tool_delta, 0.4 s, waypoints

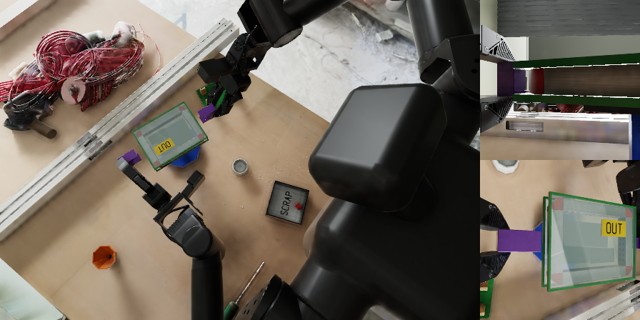R -75 839 396, -42 87 -27, -57 -2 82, 26. L -328 834 223, -75 -1 66, -2 100 0, 42. Camera 964, 0 96 27, 100 0 0

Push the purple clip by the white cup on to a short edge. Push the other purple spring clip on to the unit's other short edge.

R500500501500500499474 L506501498500500500458
